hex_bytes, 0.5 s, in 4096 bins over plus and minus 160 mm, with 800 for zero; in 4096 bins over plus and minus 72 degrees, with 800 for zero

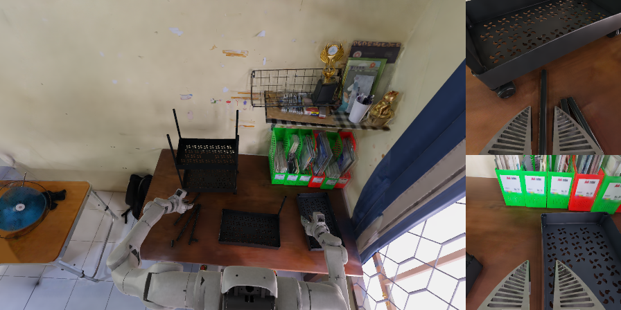R 451 1297 570, -3 71 71, 100 0 4, 39. L -247 1354 686, 30 82 48, 85 0 -53, 33. Camera 1389, 1 78 62, 100 -2 0

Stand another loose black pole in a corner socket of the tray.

800800800800800800AA57B0810864800800800B6D
